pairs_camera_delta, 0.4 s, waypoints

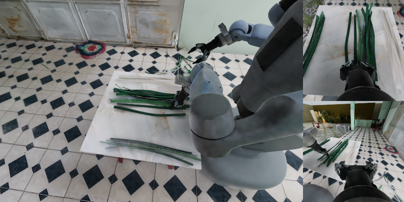R 245 -270 924, -81 43 39, -14 -80 58, 103. L 119 39 854, -34 53 78, 10 -80 59, 15. Camera 722, 0 -60 -80

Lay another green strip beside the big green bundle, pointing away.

L: position x=-1 y=+1 z=+1 grip=+15
